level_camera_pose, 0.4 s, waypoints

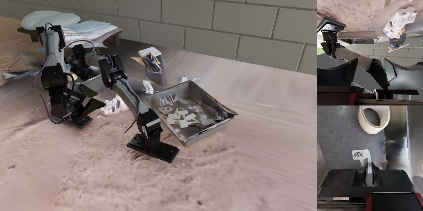R -438 711 1334, -44 69 57, 52 -32 79, 11. L -261 593 934, 60 68 42, -52 -6 85, 87. Camera 790, 0 56 83, 100 1 0
R390678583456569557552468579011 L435648483560568542448494585087

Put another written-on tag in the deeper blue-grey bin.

R391679583456570556553469579000
